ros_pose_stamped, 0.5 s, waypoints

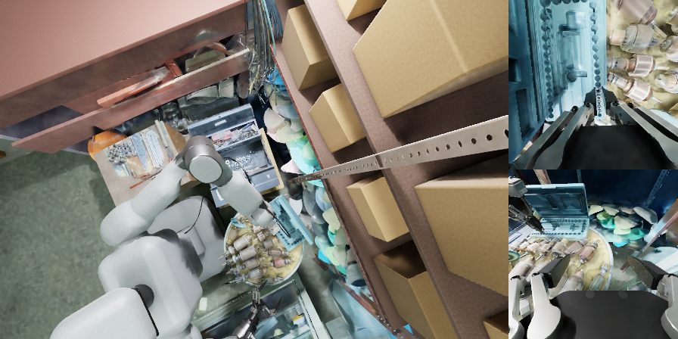R 300 -323 133, 79 22 -58, 25 -97 -3, 100. L 421 -45 52, 6 -24 -97, -98 -21 0, 11. Camera 427 138 1230, 3 7 -100, 90 -44 0
right_pose: {position: {x: 0.2997, y: -0.3231, z: 0.1334}, orientation: {x: -0.881, y: -0.104, z: -0.455, w: 0.072}}
right_gripper: {position: 0.1004}
left_pose: {position: {x: 0.4211, y: -0.0455, z: 0.0519}, orientation: {x: 0.773, y: -0.622, z: 0.099, w: 0.077}}
left_gripper: {position: 0.0106}

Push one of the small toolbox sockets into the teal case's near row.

left_pose: {position: {x: 0.4212, y: -0.0455, z: 0.0475}, orientation: {x: 0.772, y: -0.624, z: 0.096, w: 0.074}}
left_gripper: {position: 0.0230}
